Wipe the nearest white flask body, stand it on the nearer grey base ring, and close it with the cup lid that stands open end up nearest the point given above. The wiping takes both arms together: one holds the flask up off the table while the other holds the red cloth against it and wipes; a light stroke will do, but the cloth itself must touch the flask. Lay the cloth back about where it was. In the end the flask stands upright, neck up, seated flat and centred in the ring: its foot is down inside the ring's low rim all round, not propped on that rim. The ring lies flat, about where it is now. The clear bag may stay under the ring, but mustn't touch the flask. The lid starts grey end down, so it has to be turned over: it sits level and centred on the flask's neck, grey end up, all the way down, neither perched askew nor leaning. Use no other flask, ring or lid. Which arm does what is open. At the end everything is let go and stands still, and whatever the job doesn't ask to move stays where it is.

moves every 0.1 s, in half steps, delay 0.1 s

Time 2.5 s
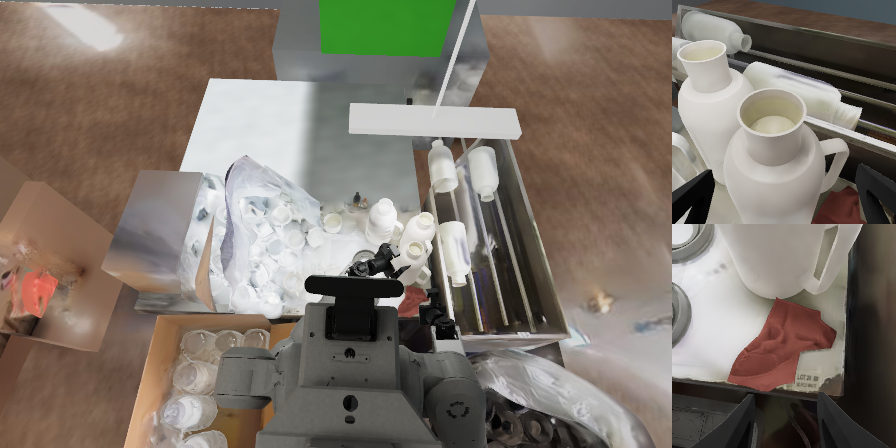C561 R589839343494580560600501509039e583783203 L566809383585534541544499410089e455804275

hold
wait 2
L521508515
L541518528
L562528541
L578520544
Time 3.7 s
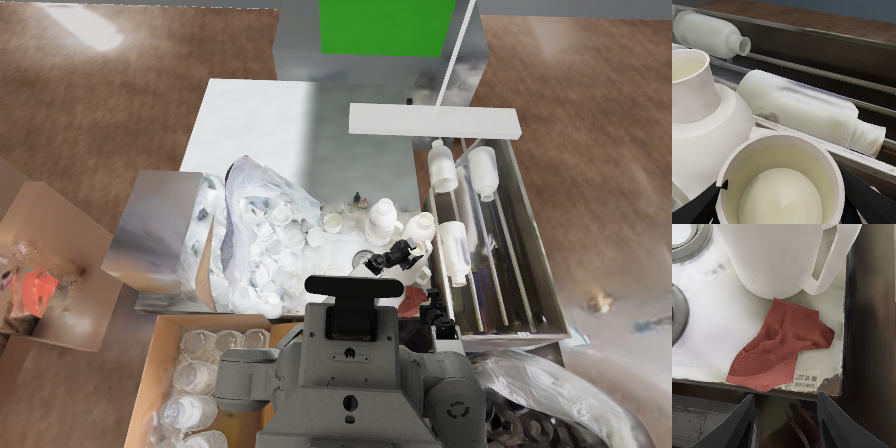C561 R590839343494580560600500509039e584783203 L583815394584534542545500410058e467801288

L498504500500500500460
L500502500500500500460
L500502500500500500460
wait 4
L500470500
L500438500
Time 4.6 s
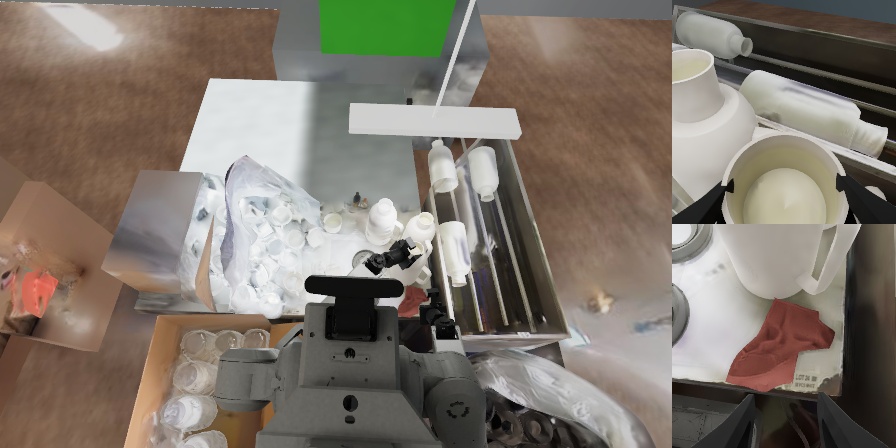C561 R590839343494580560600500509039e584783203 L583815394584534542545500411056e467801288

L492398494500502500490
L488362491504504496490e473498523
L452374464508520492490e423502522
L415410442507534490490
L390458427504538496490e362500499
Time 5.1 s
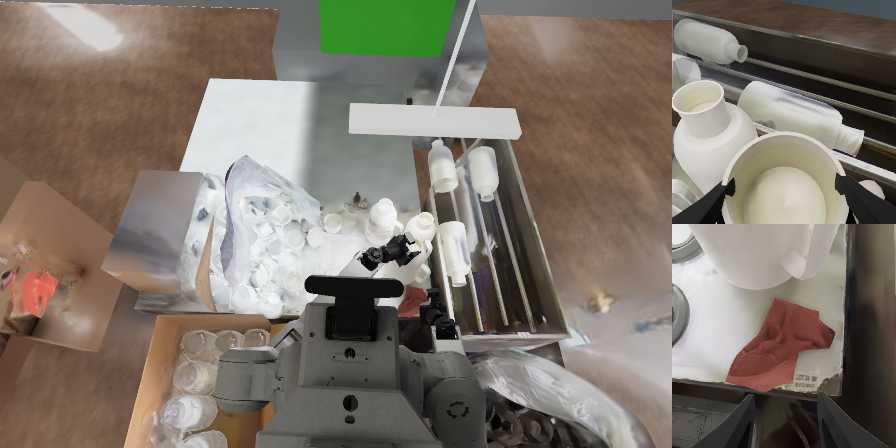C561 R590839343494580560600500509039e584783203 L577798388586536535538499408055e459801290

L403488451502524500490e390498496
L407482449504524498490e391492492
Re514494497 L444470461504518494490
R493514514496506500500e501512516 L445458451506522492490
R493514512496504498500 L462464464506516494490
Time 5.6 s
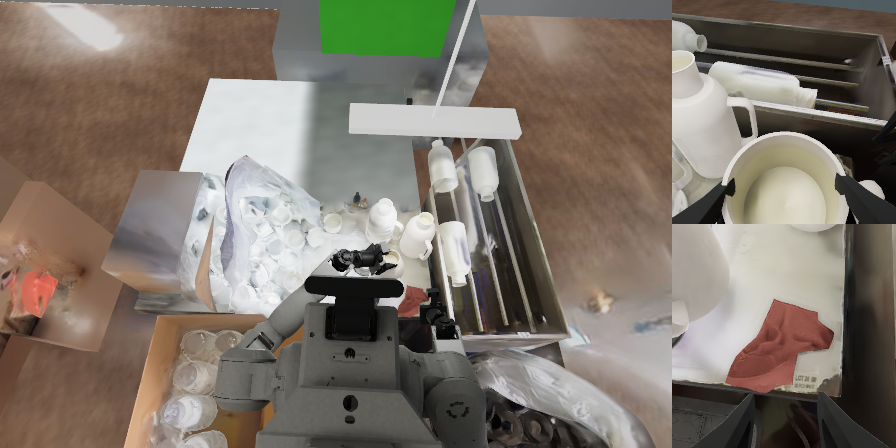C561 R590839343495580560600500508039e584783203 L555799376591538517519498402055e433800288

R487518527496508500500 L439466449502524494490
R493514516496508502500 L448478471502516496490
R481532527492512502500 L444472463504518494490
R478542541488516501500e459542560 L438472453504522494490
R471548558486520503500e446550579 L460468460502518494490
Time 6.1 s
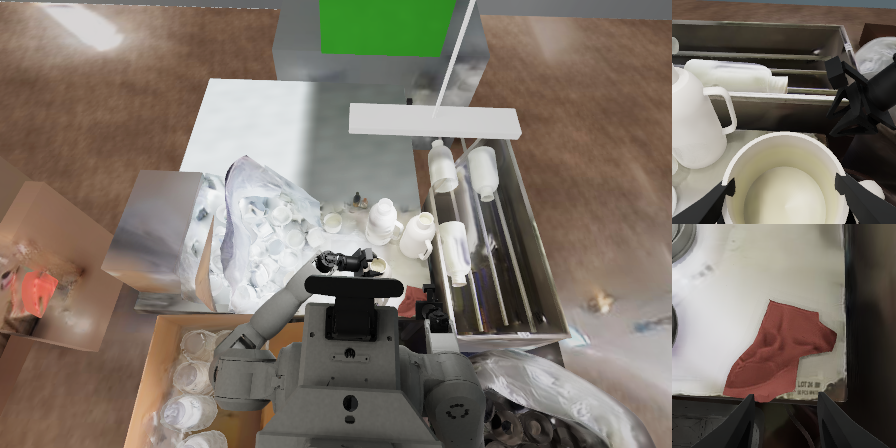C561 R588845348501583556600498501039e581788210 L541797367593538502503499400055e419797287

R469544562488520505500 L487476485502506496490
R471546560488520503500 L506480504
R471548556486516503500 L512472497502502492490
R493540550488514499500 L510474495502502492490
R498530548492514498500 L508474496502502492490
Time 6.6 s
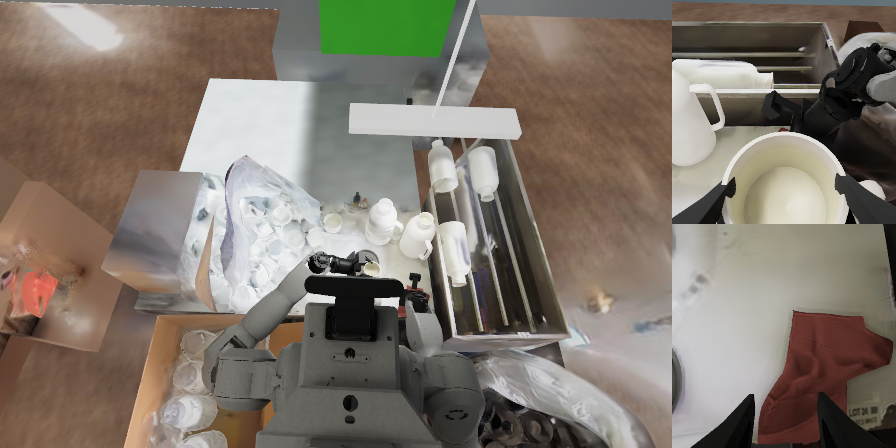C561 R579858360506589544599501484039e578797228 L536797364593538499499499400055e413795286

R491518526496508500500e502510538 L506480496
R486508509e507502514 L504486498
R494502498 L502494500
R502502496 L500496500
R504502498
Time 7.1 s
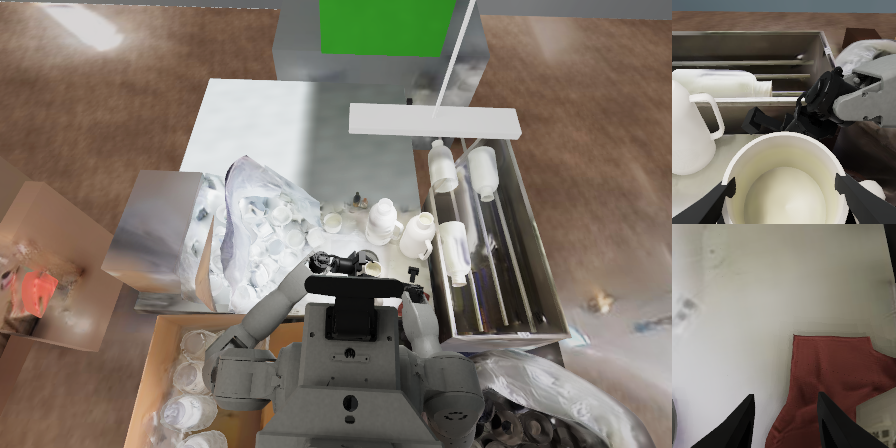C561 R578861366509590542598499479039e579799236 L537794363594535498498499400055e414795286

hold
hold
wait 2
R502526498
R504552496500502500500
R510570493498504500500
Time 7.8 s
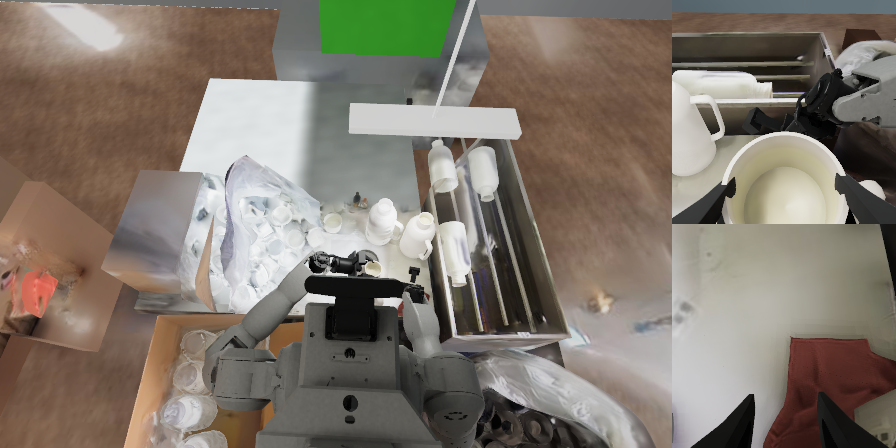C561 R579863366510590542598500478039e580799236 L537794363594535498498499400055e414795286

R502572494e533496516
R500558500e541496518
R510544505
R516518509500502496460
R508512502500502496460
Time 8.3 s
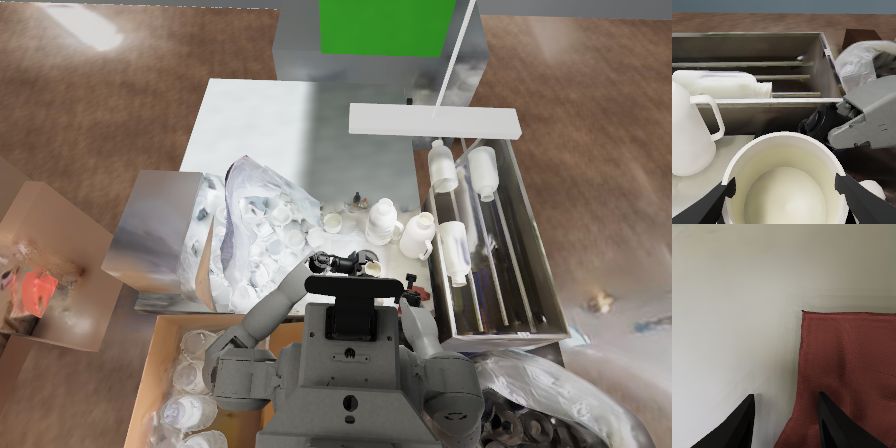C561 R579877365509591541597501477031e585798238 L537794363594535498498499400055e414795286

R500508498500500500476e508498502
R500506494498500500492e508498500
R500506494498500500492
R500504498498500500492
R500504498
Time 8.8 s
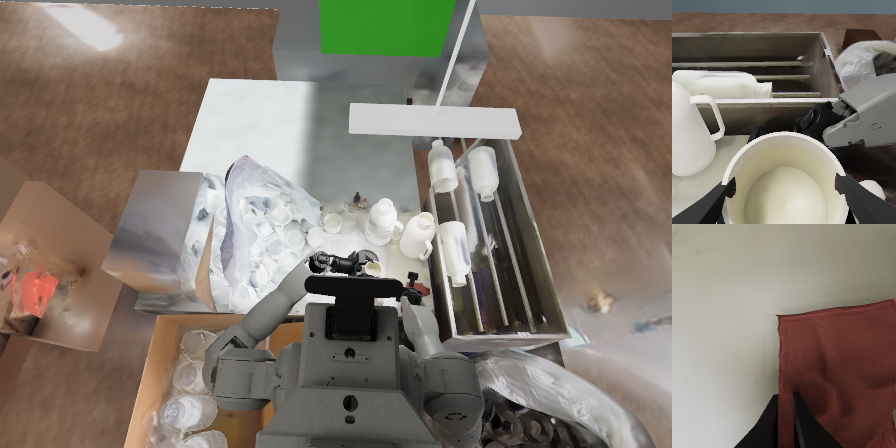C561 R580877367511590542597500476009e586798240 L537794363594535498498499400055e414795286

hold
hold
hold
R500464494
R499426490
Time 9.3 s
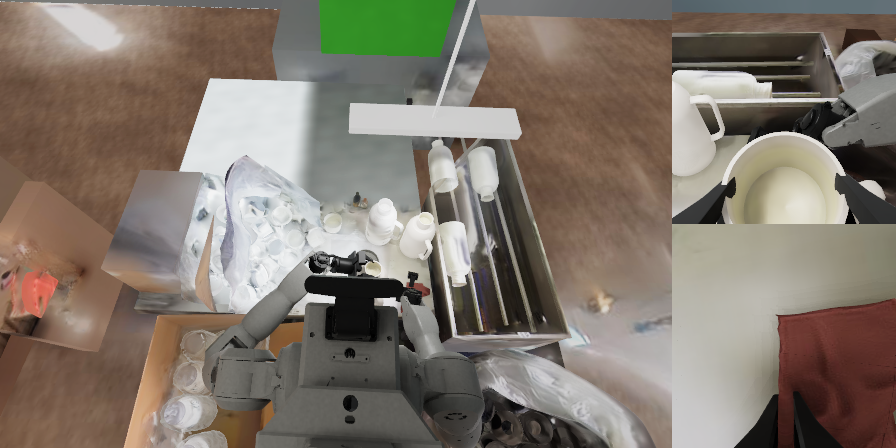C561 R581877366511590541597499476009e586798239 L537794363594535498498499400055e414795286

R493390484e520486465
R493370490e522486467
R492394496512472505492
R492430498518450509492
R506444494520434507492e733390508
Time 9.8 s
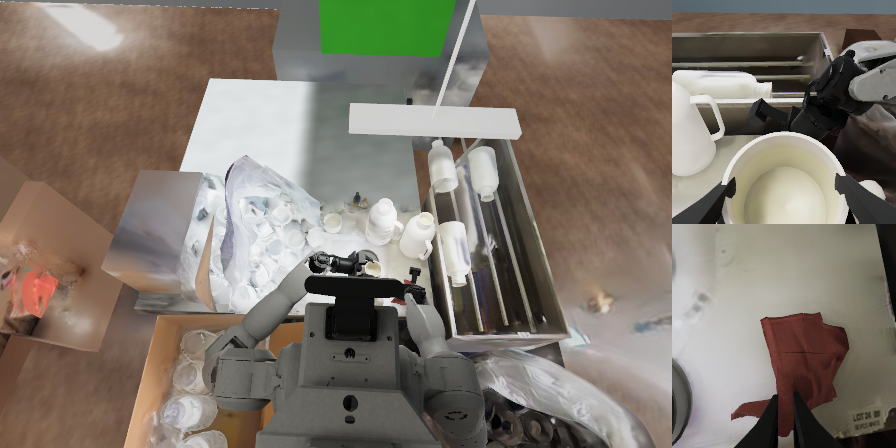C561 R577854364505590543598503482009e592795234 L537794363594535498498499400055e414795286

R507438488524422507492e760358525
R495426488529408511492e771330542
R487412487531394514492e773306558
R487404483535382514492e770288572
R485396475537370516492e761276583
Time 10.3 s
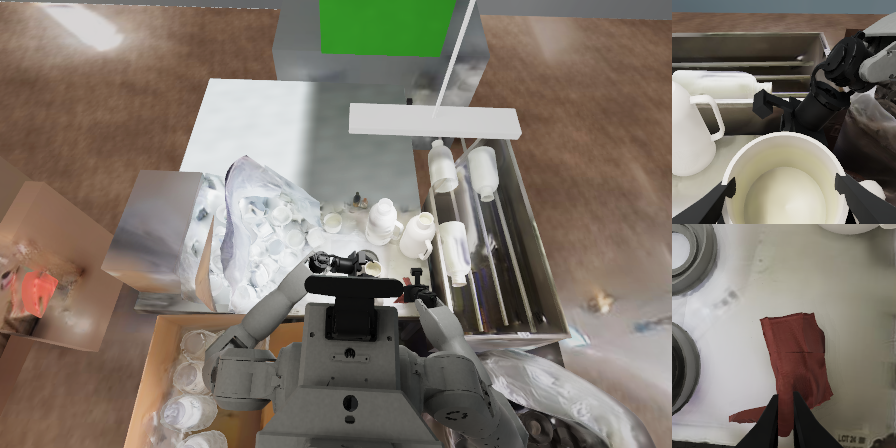C561 R578850364490586551599507508009e616783235 L537794363594535498498499400055e414795286

R480388469539358516492e745266592
R480382461539348516492e727266599
R480378453539340516492e705274602
R481372449541334516492e680288605
R487378443539338514492e653308600
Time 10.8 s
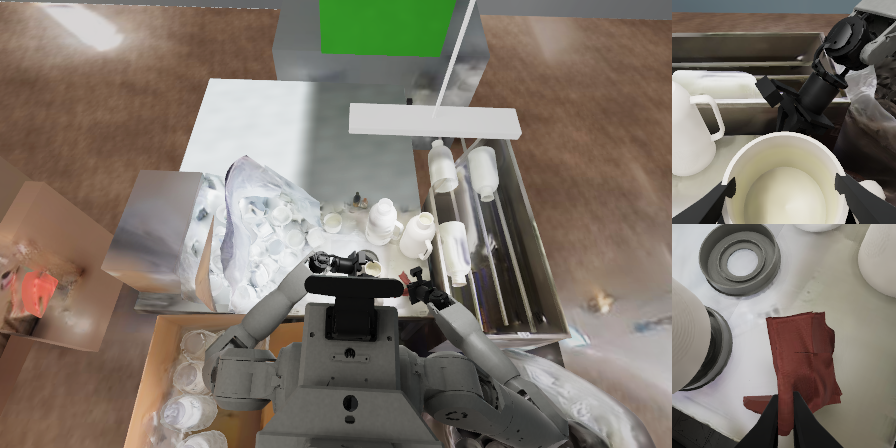C561 R575841365465576555589509544009e637767241 L537794363594535498498499400055e414795286

R493386436537344510492e625334592
R505410438528370505492e596364575
R519436443518402497492e571394556
R524460459510436493492e546428536
R519478485506472496492e521462519
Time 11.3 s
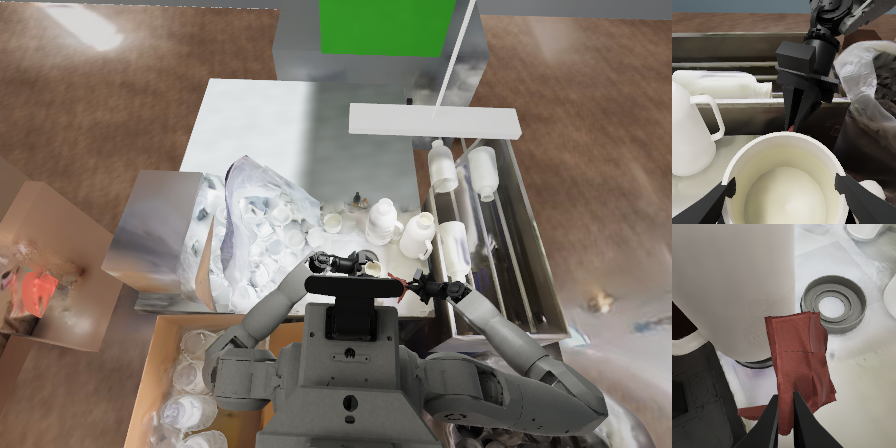C561 R572827358430564531542503591009e653749252 L537794363594535498498499400055e414795286

R506490504504496498492
R490498499
R490498495
R492496496
R494496498
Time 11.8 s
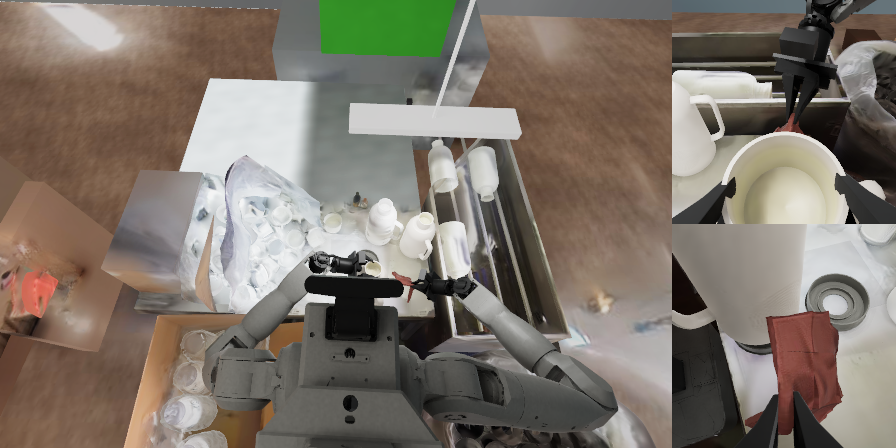C561 R575825359430566528536499593009e656744254 L537794363594535498498499400055e414795286

R494496498
R496498498
hold
hold
hold
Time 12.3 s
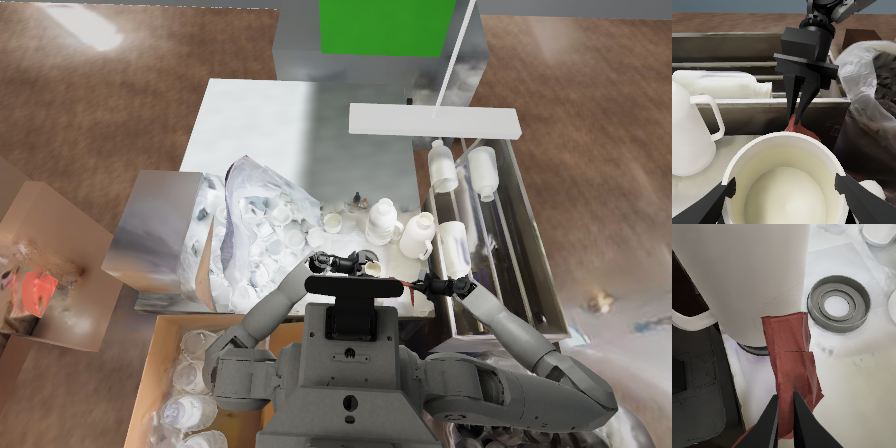C561 R574825359430566527536499593009e656744254 L537794363594535498498499400055e414795286

hold
hold
hold
hold
hold
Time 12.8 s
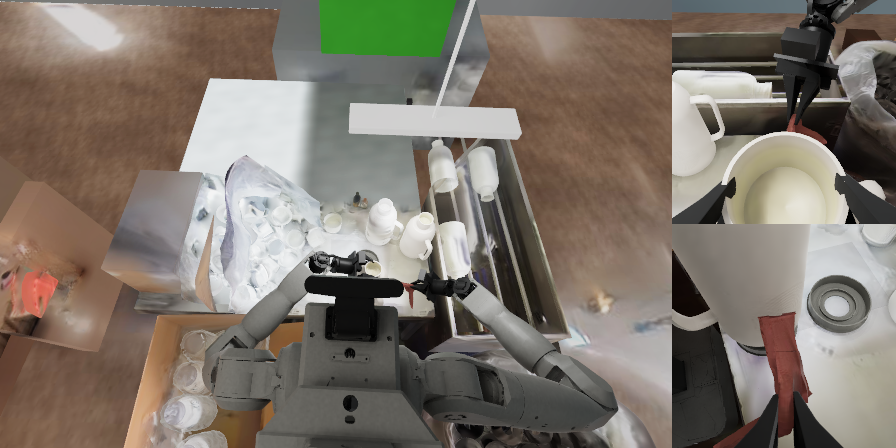C561 R574825359430566527536500593009e655745254 L537794363594535498498499400055e414795286

R480498509502500508492
R461498516505500516492
R439498523509500524492
R433498527511500527492
R449512525509500522492
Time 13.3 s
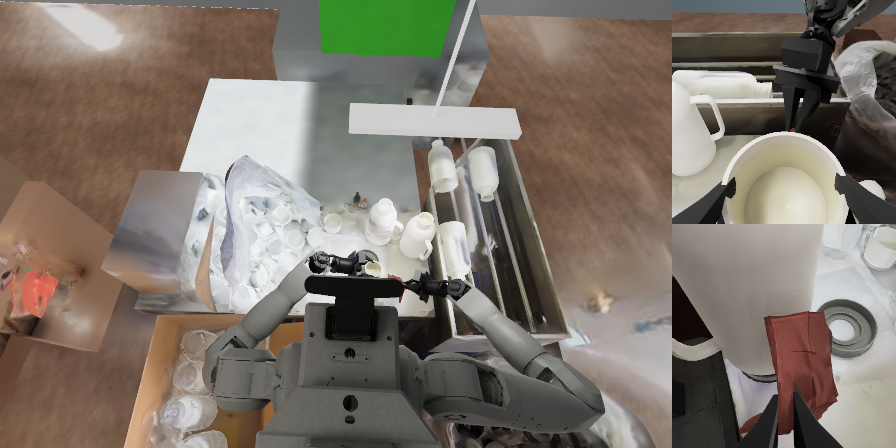C561 R566825360423556530536500593009e651752253 L537794363594535498498499400055e414795286

R465530518505500514492
R482542509
R494546506
R498546504
R500546504
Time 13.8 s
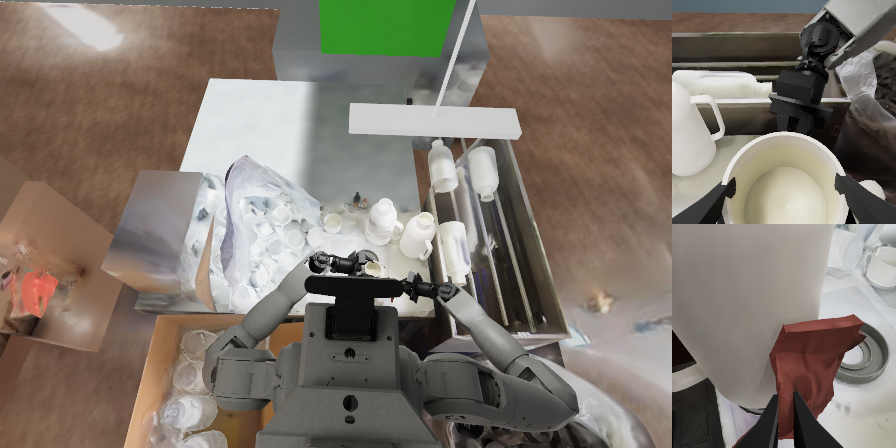C561 R559834363418548531536501593009e643764254 L537794363594535498498499400055e414795286

R496546504
R496548502
R496548504
R496546504
R498526504
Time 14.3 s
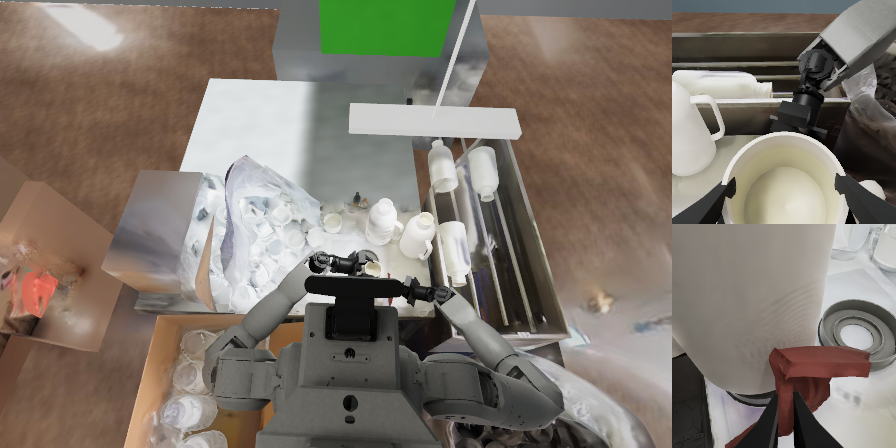C561 R559846363418548532536501593009e638770255 L537794363594535498498499400055e414795286

R498506504e488512499
Re494506496
hold
hold
hold
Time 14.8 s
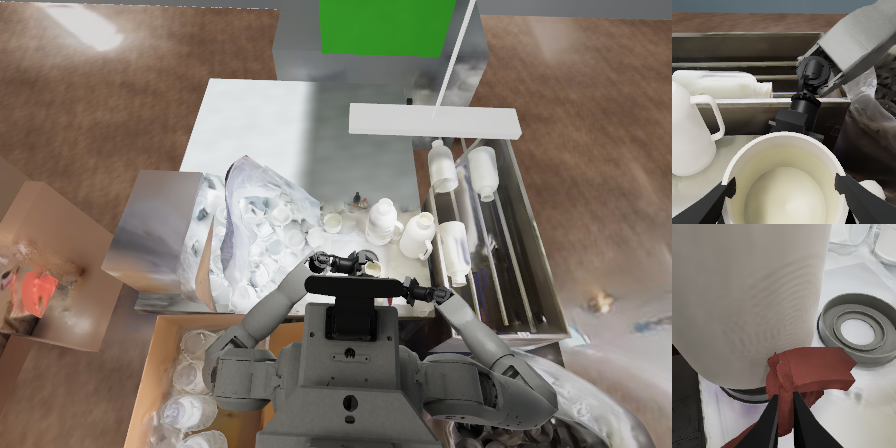C561 R559849363418548532536500593009e635772255 L537794363594535498498499400055e414795286

hold
hold
hold
hold
R524498491
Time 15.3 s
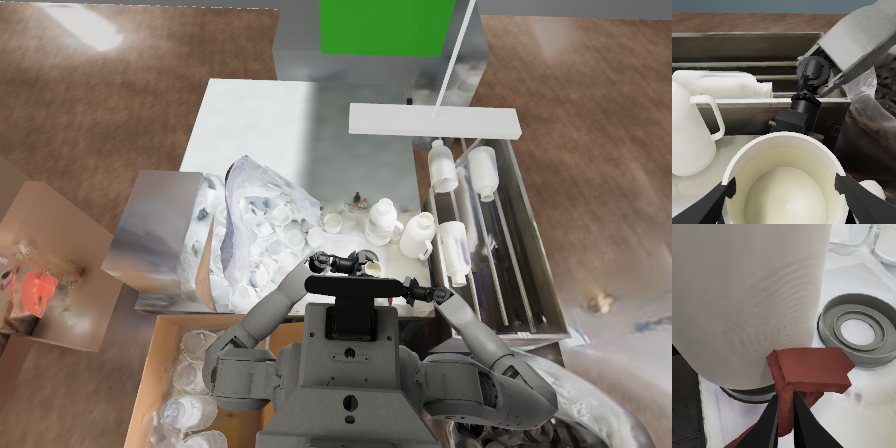C561 R559849363418548532536500593009e636772255 L537794363594535498498499400055e414795286

R549496481
R561496479496510496491
R565502481488522491491
R545504486481538489491 L498518502
R529506486477548489492 L496538502
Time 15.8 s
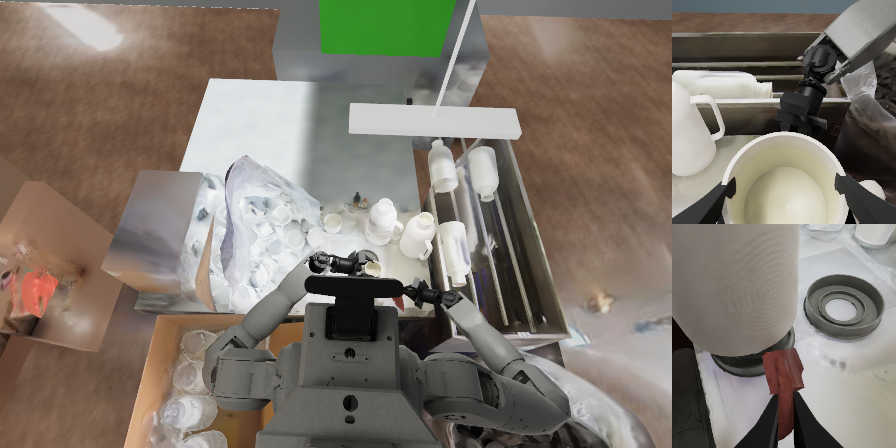C561 R570848362424552539547502588009e640767250 L537794363594535498498500400055e414795285

R521506481475550489491 L494554504
R517506479474548491491 L492560502
R517508481474548491492 L494536500
R519506489475550489491e461526450 L496514502
R515506489476550491491e445542449 L498504502
